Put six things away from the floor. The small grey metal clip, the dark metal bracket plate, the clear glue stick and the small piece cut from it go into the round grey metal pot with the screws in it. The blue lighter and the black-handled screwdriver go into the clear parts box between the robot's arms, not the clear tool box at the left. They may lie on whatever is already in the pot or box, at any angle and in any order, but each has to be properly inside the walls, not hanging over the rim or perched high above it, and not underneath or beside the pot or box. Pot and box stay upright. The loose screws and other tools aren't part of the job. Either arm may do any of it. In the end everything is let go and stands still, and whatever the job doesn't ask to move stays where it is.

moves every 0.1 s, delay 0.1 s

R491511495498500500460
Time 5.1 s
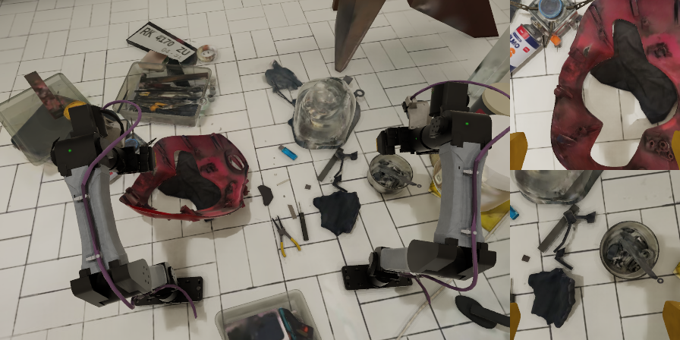C560 R591671367496588548600502506094 L413672356496589546600499509093

R481521490496500499460
R479522489497500500460
R479518489499502499478
R480516489500504499488
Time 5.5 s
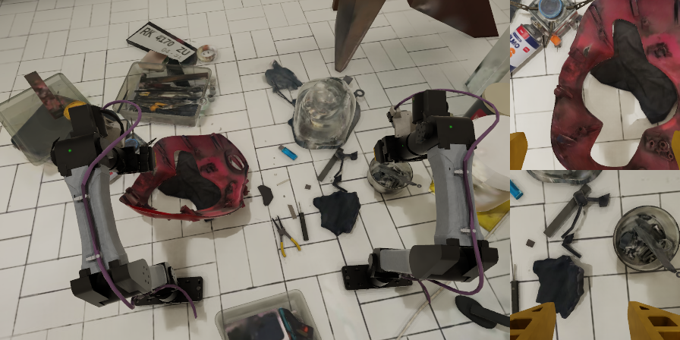C560 R584680364493591540599503510040 L413672356496589546600499509093

R476521488498504498500
R483515492499505499500
R485516492499506499500
R484517491499506499500
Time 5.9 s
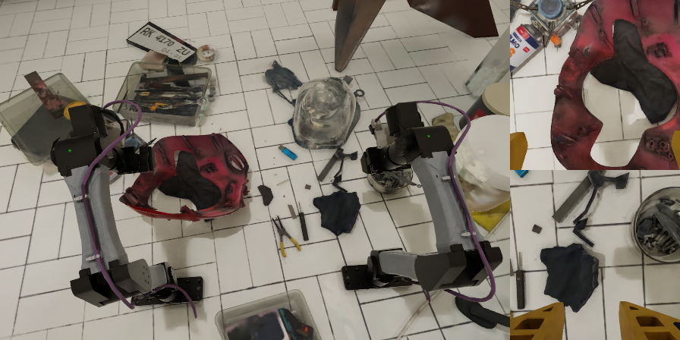C560 R576688361494594534599502512033 L413672356496589546600499509093

R477523488497504498500
R483516491499505499500
R484517492499506499500
R483519492498506499500
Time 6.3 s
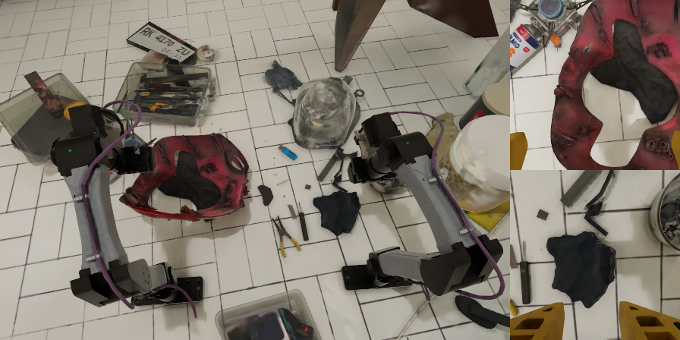C560 R569696357495596528599501512033 L413672356496589546600499509093

R477525489496504499500
R483518492498505499500
R483521493497505499500
R481524492496505498500
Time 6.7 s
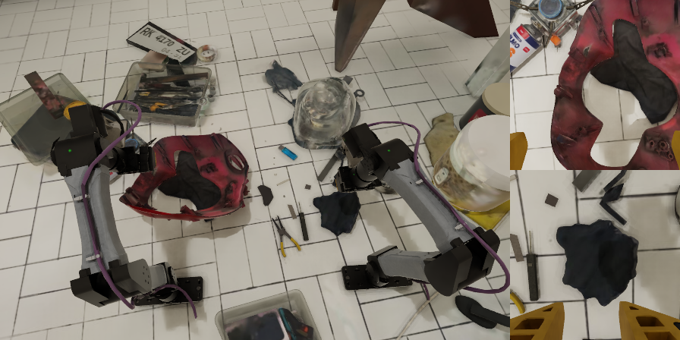C560 R562703353496597524599501513033 L413672356496589546600499509093

R476530489494504498500
R482524492496505498500
R482523493496505498500
R480524492496505498500
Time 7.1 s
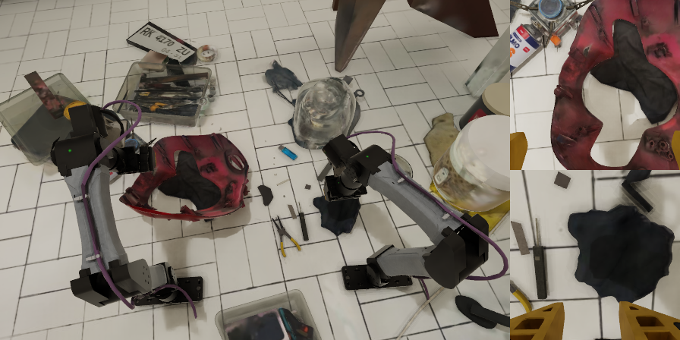C560 R554711349497599517599501513033 L413672356496589546600500509093

R475530489494504498500
R482524491495504498500
R481524491495505499500
R478525490495504499500
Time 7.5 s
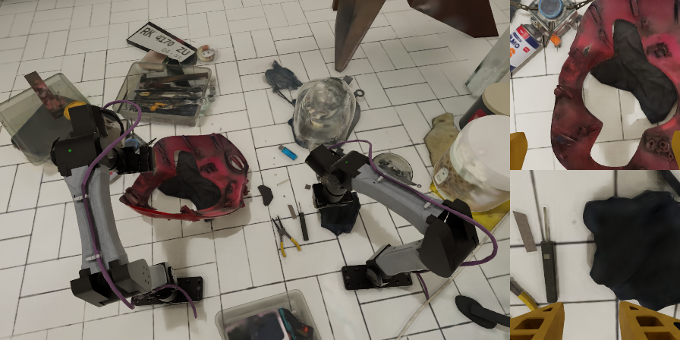C560 R547719347499599511599499513033 L413672356496589546600500509093

R475530486493503499500
R480526487493503499500
R482521489494504500500
R485518489495504501500
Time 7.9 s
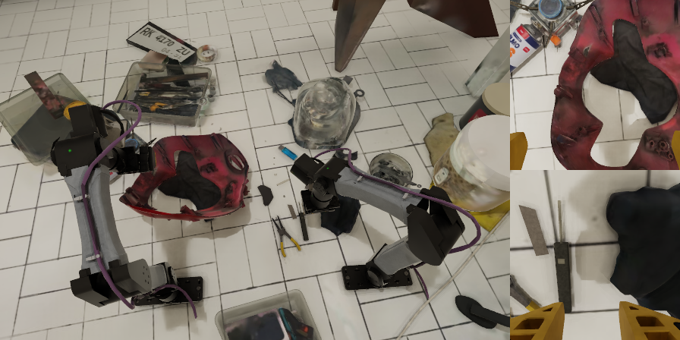C560 R540728345501600507599498513033 L413672356496589546600500509093

R486518489495503500500
R489517489495503500500
R491515490495502500500
R493512490495502500500
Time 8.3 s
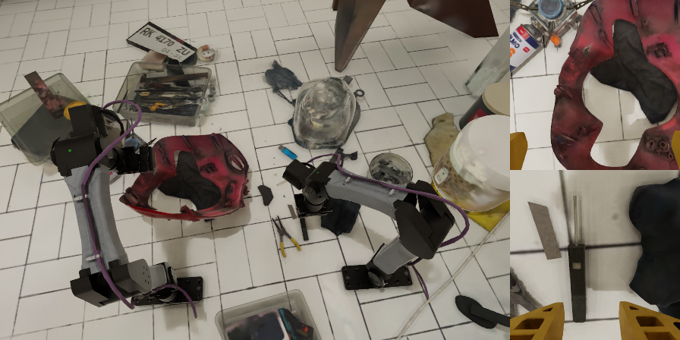C560 R536733343501600505599499512033 L413672356496589546600500509093

R494511490495502499500
R495510491495502499500
R495510490495502499500
R496509491496502499500
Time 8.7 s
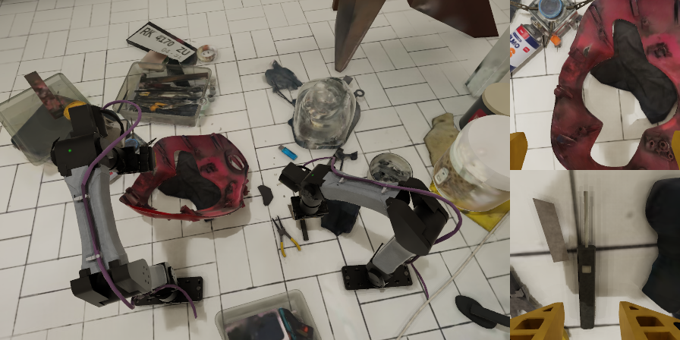C560 R534736343500600504599499512033 L413672356496589546600500509093

R497507491496502499500
R499506491496502499500
R501504492496502498500
R502504492496502498500
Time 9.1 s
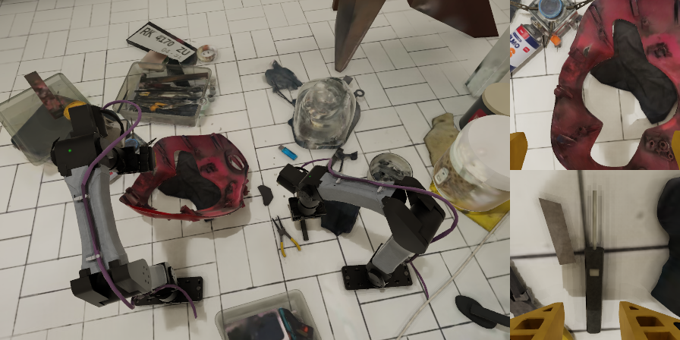C560 R532737342500600503599500512033 L413672356496589546600500509093

R502503492496501498500
R502503492496501498500
R502502493497501498500
R503501494497501499500
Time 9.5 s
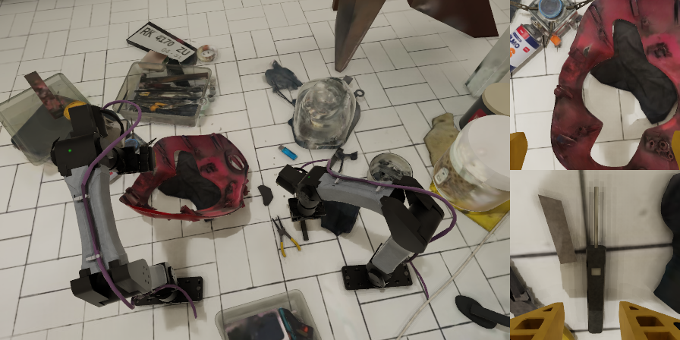C560 R532737342500600502599500511033 L413672356496589546600500509093

R504500496
R504500496
R505500497
R504500498
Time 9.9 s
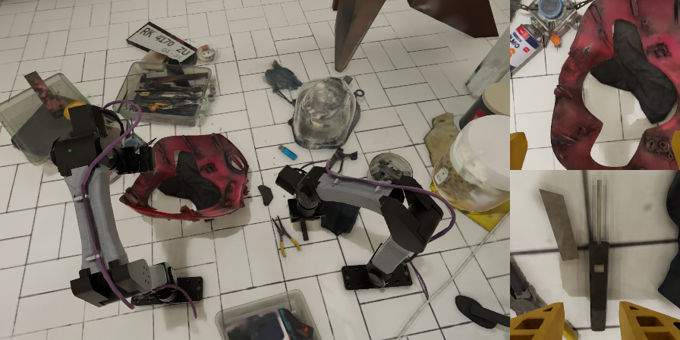C560 R532738341500600501599500511033 L413672356496589546600500509093

R504500499
R502500500
hold
hold
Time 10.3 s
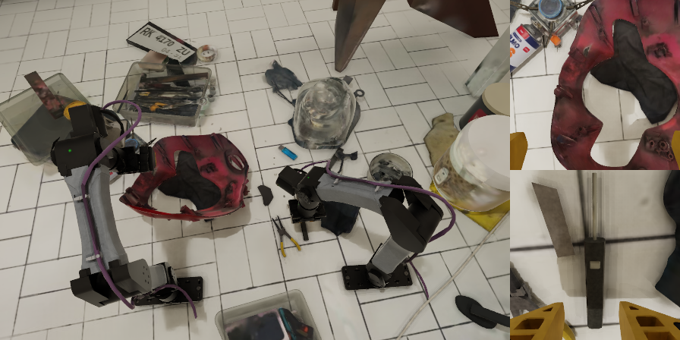C560 R533738340501600500599499511033 L413672356496589546600500509093

hold
R501507500
R501512499
R500516499
R495514503502500502500
R492513506503501503500
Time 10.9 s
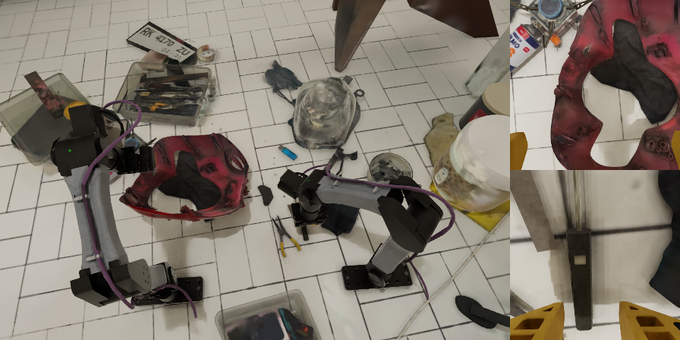C560 R535741338504600497599496511033 L413672356496589546600500509093

R491512507504501503500
R491510507504501504500
R491510507503501503500
R491510507503501503500
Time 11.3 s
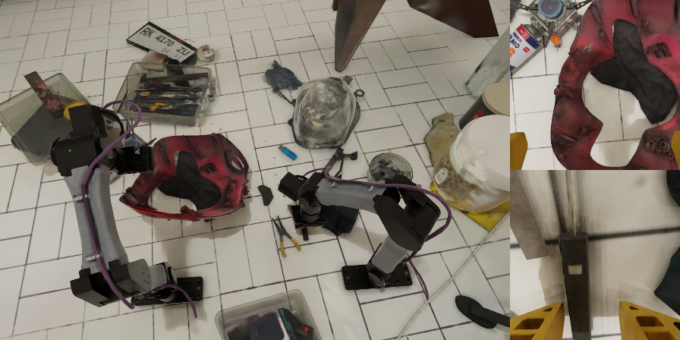C560 R536744337504600497599496510033 L413672356496589546600500509093

R491509507503500503500
R491506507503500503500
R491504507503500503500
R491503507503500503500
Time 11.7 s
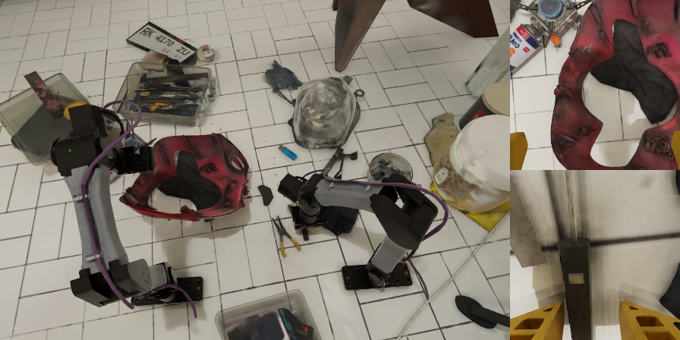C560 R536746337504600497599496510033 L413672356496589546600500509093

R492502507503500503500
R492502506503500503500
R493502505503500503500
R495501504
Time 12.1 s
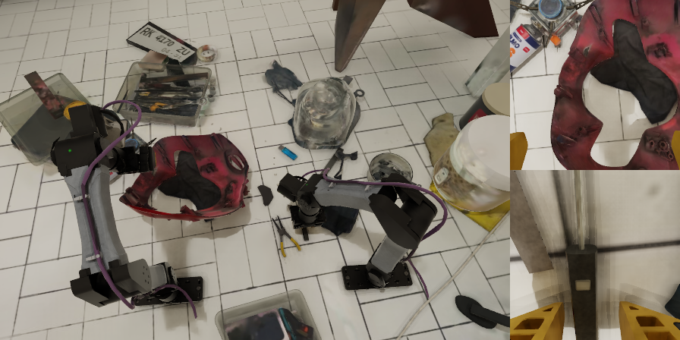C560 R534746339502600498600498510033 L413672356496589546600500509093

R497501502
hold
hold
hold
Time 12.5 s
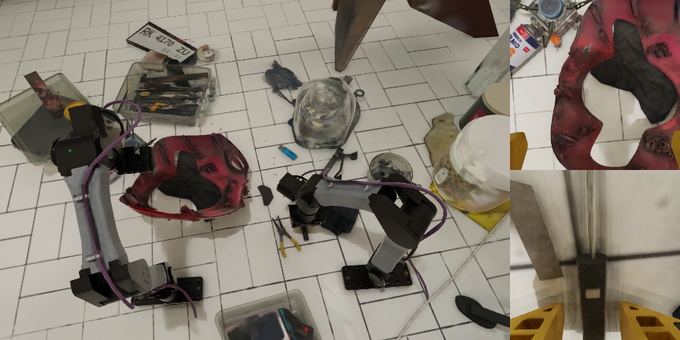C560 R533747339500600500600500509033 L413672356496589546600500509093

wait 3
R501500499500500499495
R501500499500500499495
R501500500500500499490
R501500500500500499490
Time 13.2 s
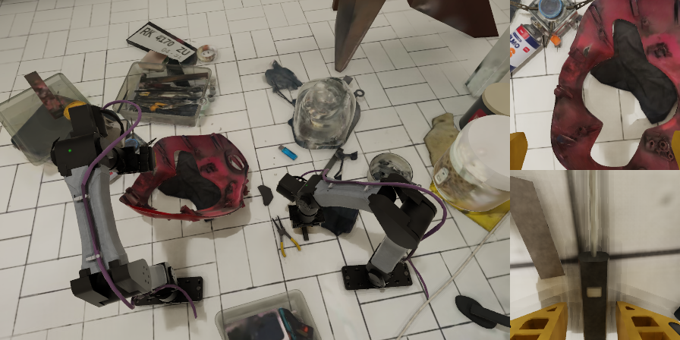C560 R533747339500600500600500510027 L413672356496589546600500509093

R502500500500500499490
R501499500500500500490
R501499500500500500492
R501499501500500500492
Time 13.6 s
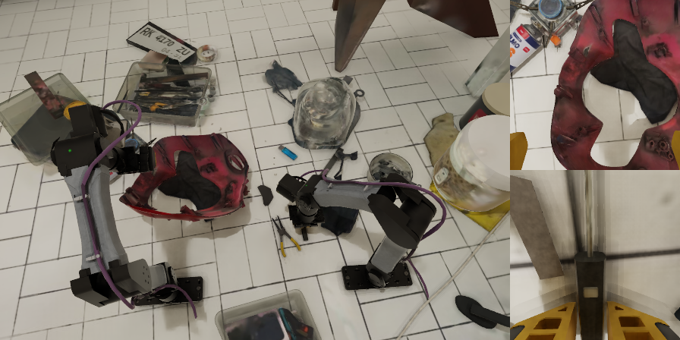C560 R533747339501600500600499510016 L413672356496589546600500509093

R501499501500500500495
R501499500500500500495
R501499500500500500505
hold
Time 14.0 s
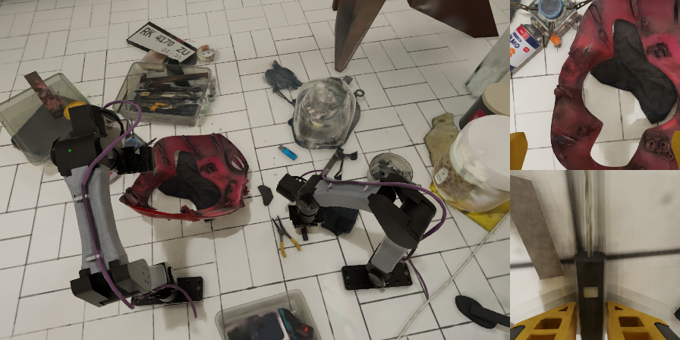C560 R533747339501600500600499510016 L413672356496589546600500509093

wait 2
R501482499
R501465498
R499446489500496500500
R494431482501493502500
R494440469501490501500
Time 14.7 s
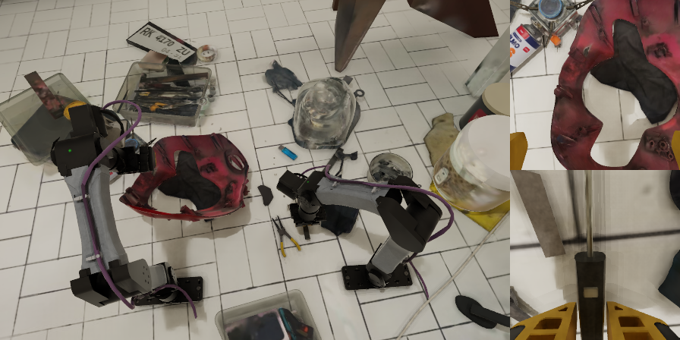C560 R533739338501600500599499511016 L413672356496589546600500509093

R498456459499489499500
R502469456498490497500
R502479471499495497500
R498482471500496500500
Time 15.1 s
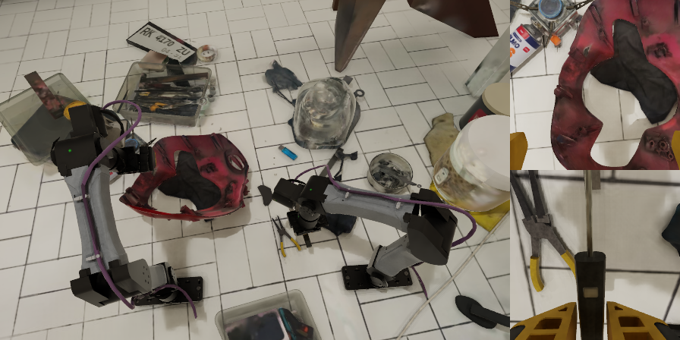C560 R531727326501600499597499525016 L413672356496589546600500509093

R494485468501495501500
R492487459501493502500
R495489470501496502500
R495491471501497502500
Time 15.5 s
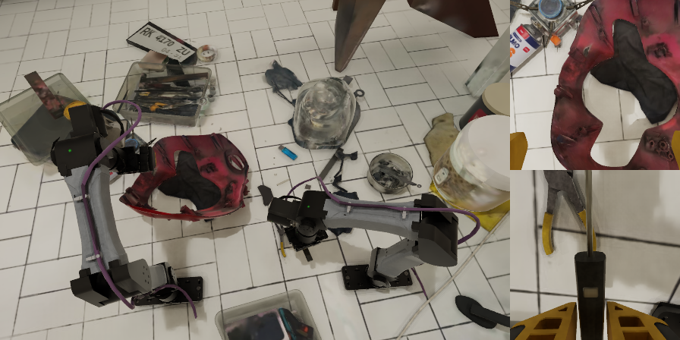C560 R528724315502600499594498534016 L413672356496589546600500509093

R494492468500496501500
R491493460500493501500
R493493470500496501500
R490493471500497502500
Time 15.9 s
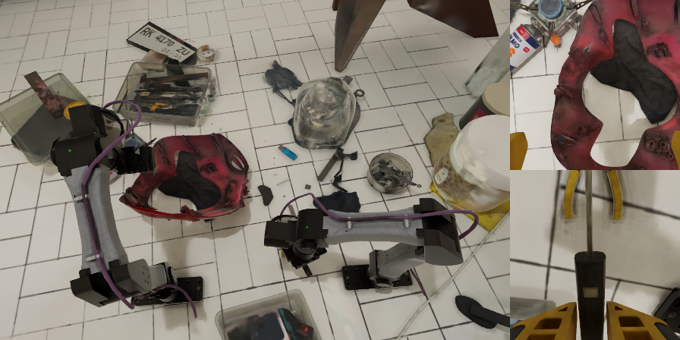C560 R526724304502600500591498542016 L413672356496589546600500509093

R486493469500496502500
R481493461500494502500
R484494470500496501500
R482495472500496501500
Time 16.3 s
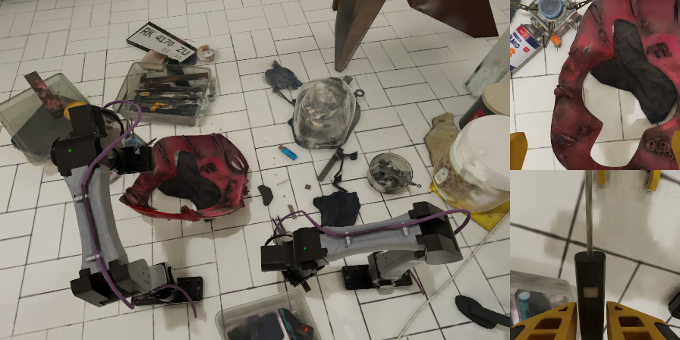C560 R523723294502600500587498550016 L413672356496589546600500509093

R480495469500496501500
R476495462500493501500
R482495470500495501500
R482496472500495501500
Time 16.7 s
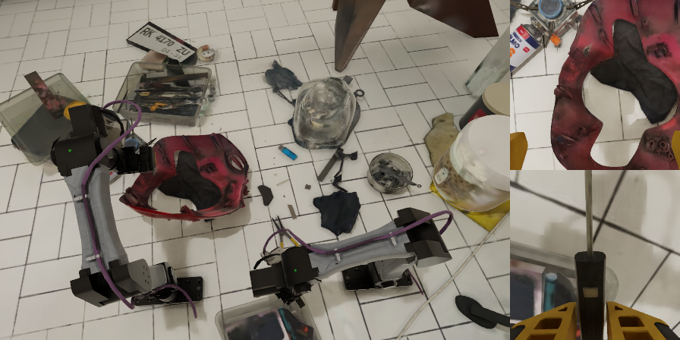C560 R517724284502600501583498556016 L413672356496589546600500509093

R479496471500495501500
R474497463500493501500
R481498471500494501500
R483503473500494500500
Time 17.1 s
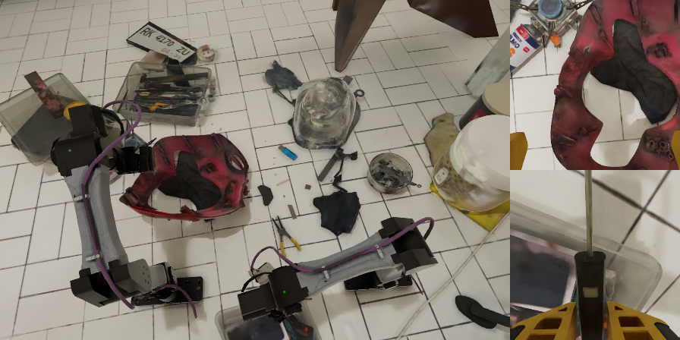C560 R510724274501600501578499563016 L413672356496589546600500509093

R481507472500494500500
R477509467500492501500
R482508472500493501500
R485511481499496502500
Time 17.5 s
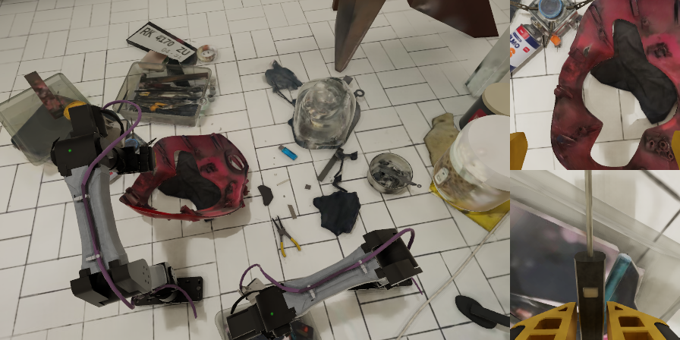C560 R506727266503600502573497568016 L413672356496589546600500509093

R486513487499498503500
R486515488499498503500
R487516487499498503500
R488515488499498503500
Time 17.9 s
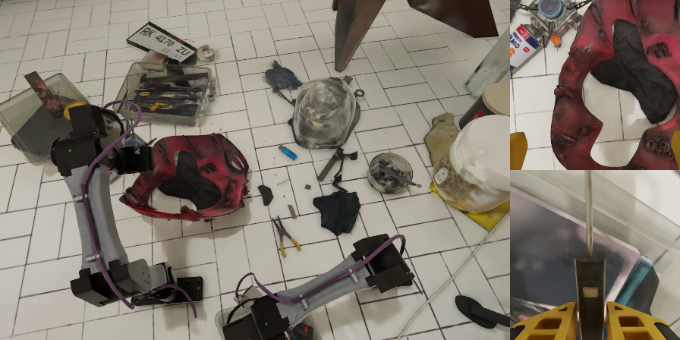C560 R504731264504600502572496570016 L413672356496589546600500509093

R489513490499499503500
R490512491499499503500
R492512492
R493514492
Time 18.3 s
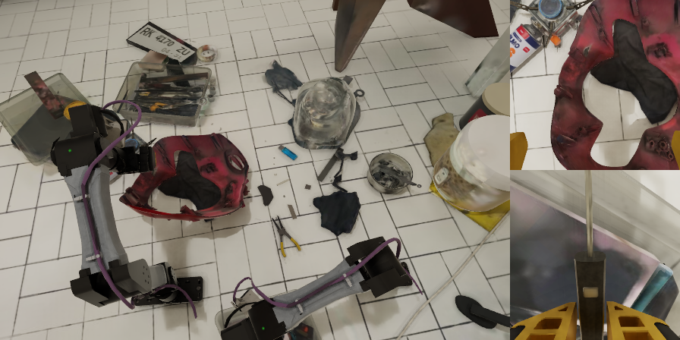C560 R502734262503600501571497570016 L413672356496589546600500509093

R494514493
R495512494
R495511495
R496510495
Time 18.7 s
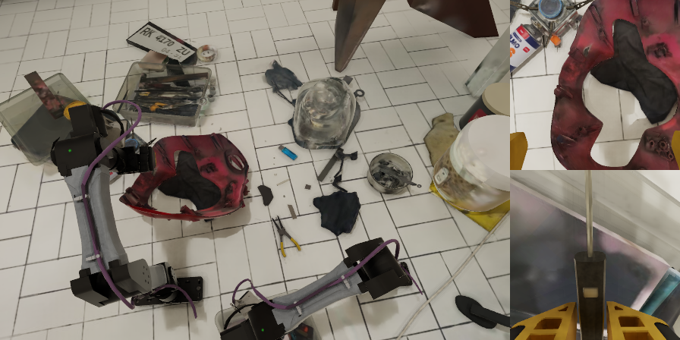C560 R502735261502600501571498570016 L413672356496589546600500509093

R496510495
R497510495
R497510495
R497509496
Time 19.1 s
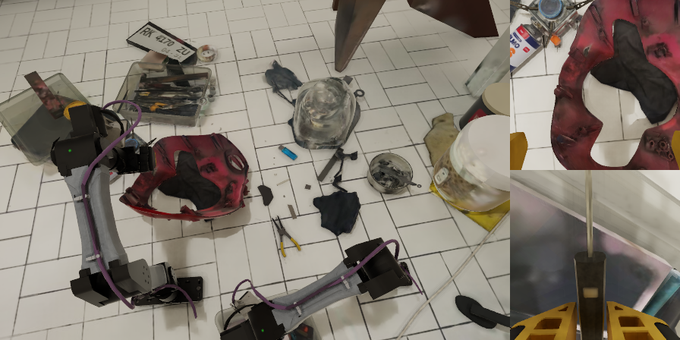C560 R501735261501600502571498570016 L413672356496589546600500509093

R498508496
R499505497
R500502497
R501501498
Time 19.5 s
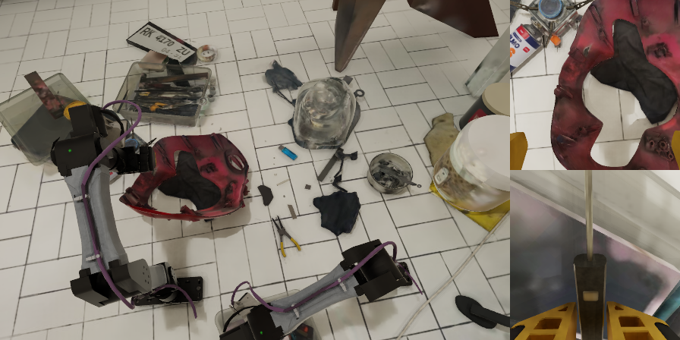C560 R501737261501600502571498570016 L413672356496589546600500509093

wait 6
R500501497
R500501494
R499501491
R498501489
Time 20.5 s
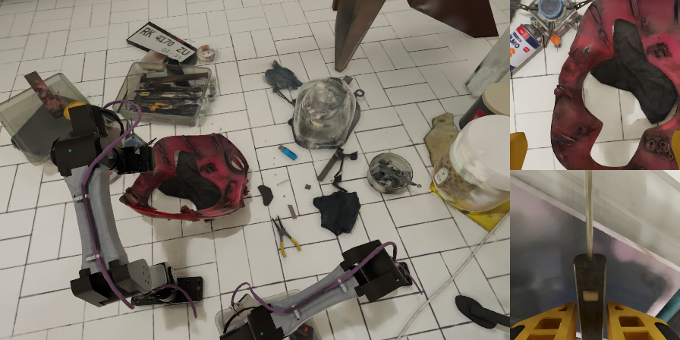C560 R501737260501600501570498571016 L413672356496589546600500509093

R496498493
R495497496
R496496498
R496496499
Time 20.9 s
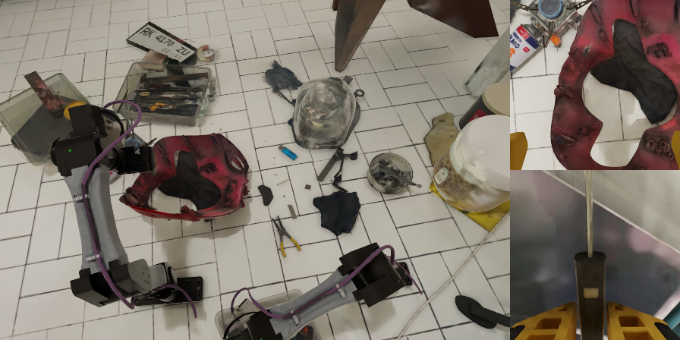C560 R501738257501600501569498572016 L413672356496589546600500509093

R496496500
R496496500
R496496500
R496496500
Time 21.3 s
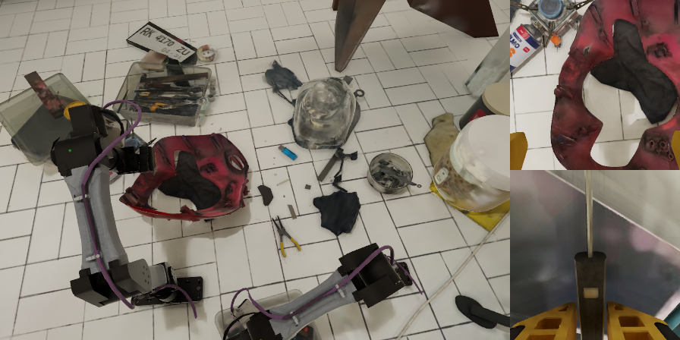C560 R501738257502600501570498572016 L413672356496589546600500509093

R497496500
R498496501
R498496502
R499496502
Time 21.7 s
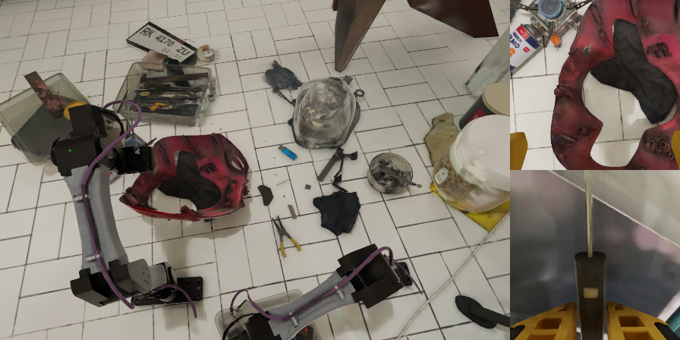C560 R500738257502600501570498571016 L413672356496589546600500509093

R499496502
R499496502
R499497502
R499497502
R499497502
R499497502
R499497502
R499497502
R500497502
R500498501
R501498501
R501498501
R501498501
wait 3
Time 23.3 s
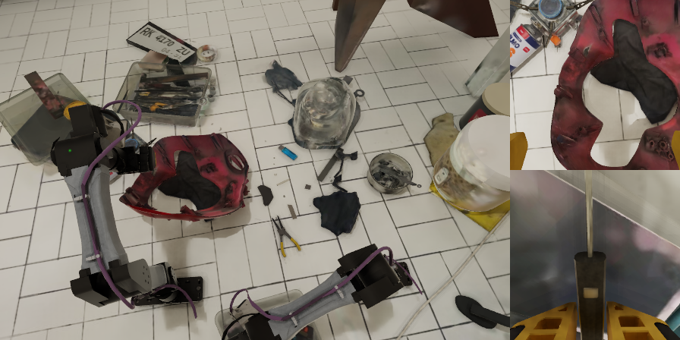C560 R500738257501600501571498571016 L413672356496589546600500509093

hold
hold
R500499500499499500540
R499499500499499500540
R500499500500499500527
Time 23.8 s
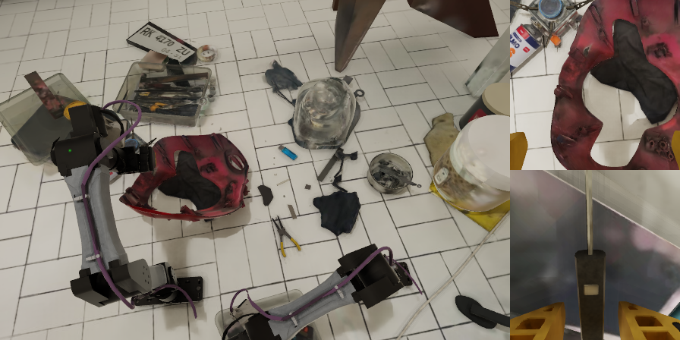C560 R500738257502600501571498571043 L413672356496589546600500509093

R500499499500499500505
hold
hold
hold
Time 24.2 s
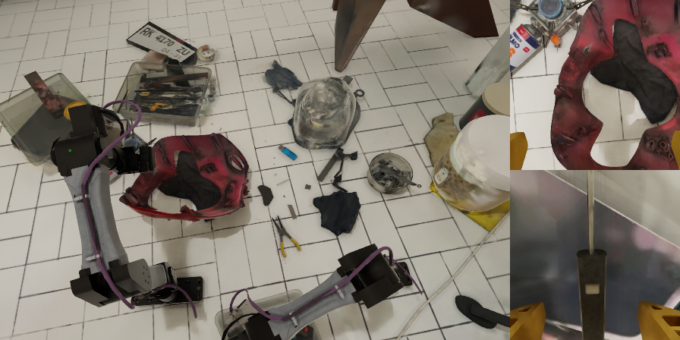C560 R500738257501600501570498571059 L413672356496589546600500509093

hold
R501484502
R501467504500500501500
R505454520501500503500
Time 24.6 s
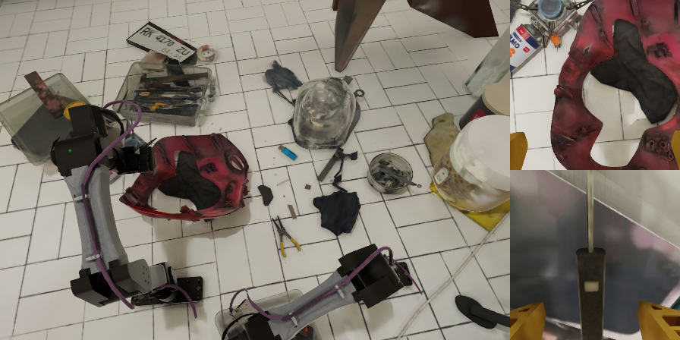C560 R500736257502600502570498571059 L413672356496589546600500509093

R510448535502499503500
R514461548503500502500
R515478552505500501500
R517494551505498499500
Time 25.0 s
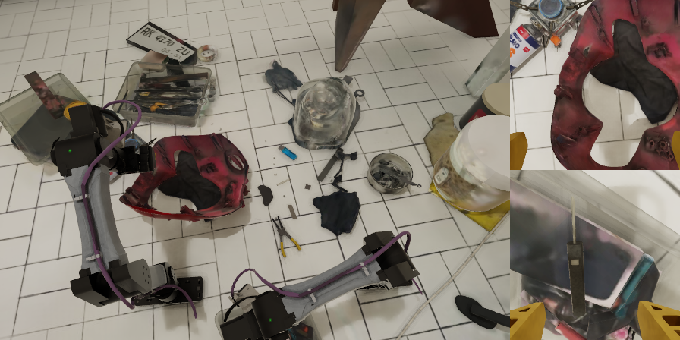C560 R501720265495600501571503571059 L413672356496589546600500509093

R516504535505497497500
R514505533504497498500
R513505536503497500500
R514505543503498501500
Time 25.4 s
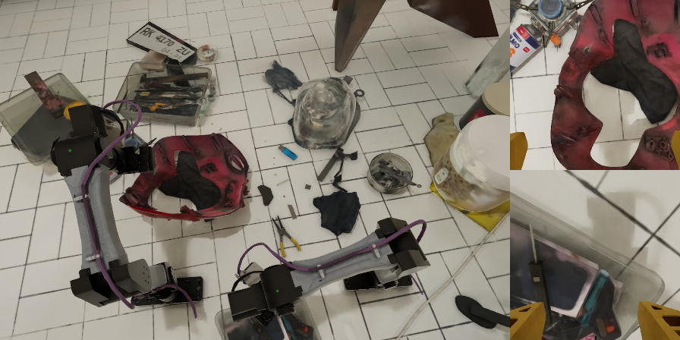C560 R505719278497600504570500571059 L413672356496589546600500509093

R507504534502499502500
R504504532502498503500
R504506533502497503500
R507507540502497504500
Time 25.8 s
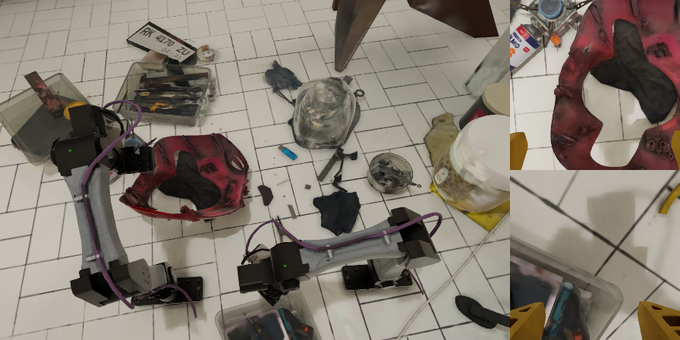C560 R510718289497600506570498571059 L413672356496589546600500509093

R503504531502498504500
R501504531502497505500
R501505533502497505500
R504507540502497505500
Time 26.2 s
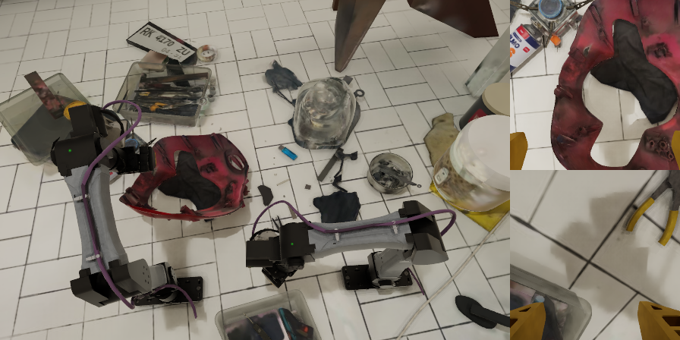C560 R513718300496600507570498571059 L413672356496589546600500509093

R502505532502498504500
R500504530502496505500
R500505533503496505500
R502506540503496505500
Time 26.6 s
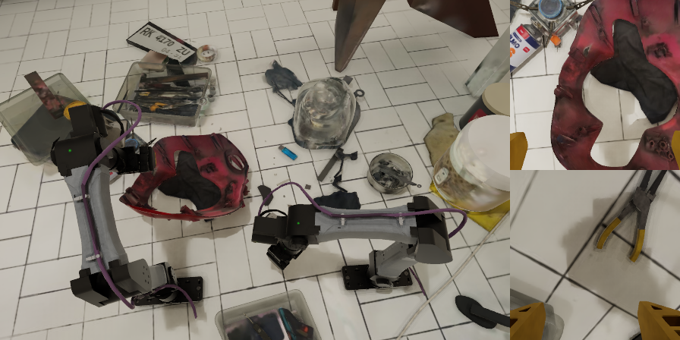C560 R516718311495600508570498571059 L413672356496589546600500509093

R500505532502497505500
R498505531502496505500
R498506534502496505500
R499506541502496505500
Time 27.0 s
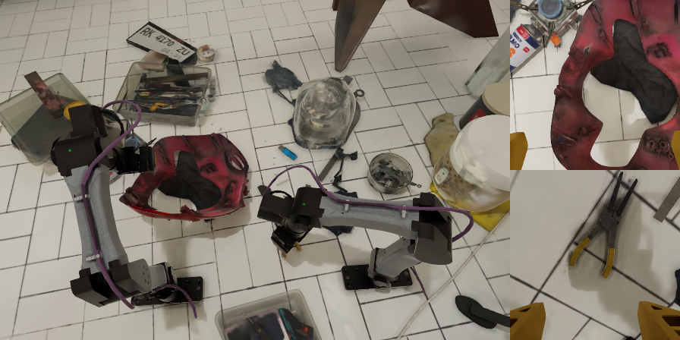C560 R519718322494599509570498572059 L413672356496589546600500509093

R497506531502497505500
R495506530502496505500
R493506533501495505500
R493506542501496506500
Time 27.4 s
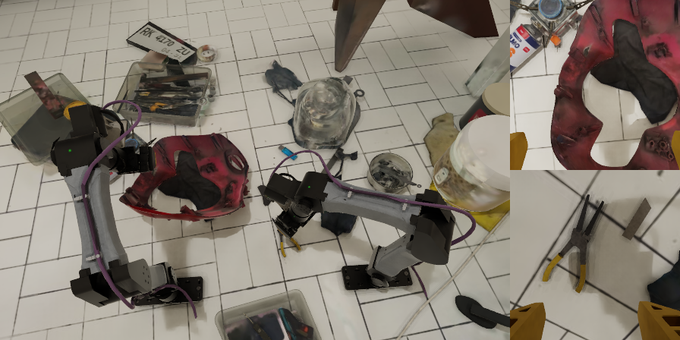C560 R522718333493599512569497572059 L413672356496589546600500509093

R490507533501497506500
R485506533501496507500
R483504535501495507500
R483504544501496508500
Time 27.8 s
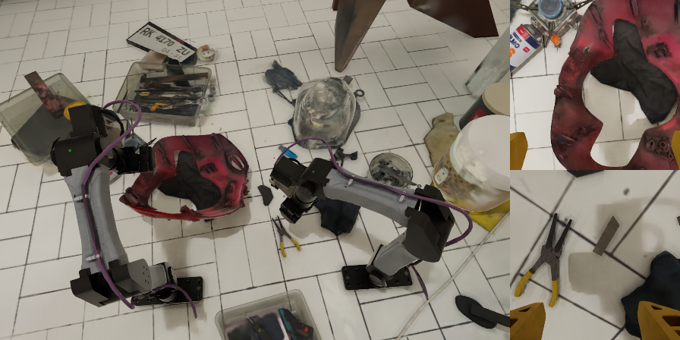C560 R525718344493599513569495572059 L413672356496589546600500509093

R485505536501497507500
R484505535501496507500
R483505537501496507500
R482505545501496508500
